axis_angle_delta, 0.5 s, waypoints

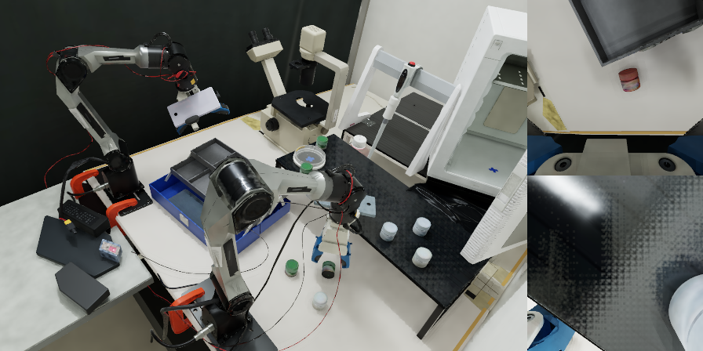R 285 -324 48, 17 7 -98, 61 -79 5, 58. L 294 275 118, 32 3 -95, -90 32 -30, 58. Camera -255 -626 849, 50 54 -67, 77 -63 7

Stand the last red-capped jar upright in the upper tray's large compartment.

right position: 0.0 0.0 0.0; rotation: 0.15 -0.39 -0.91 0.1; gripper: 5.9
left position: 0.4 -1.4 -7.3; rotation: -0.15 0.55 0.82 21.6; gripper: 5.9
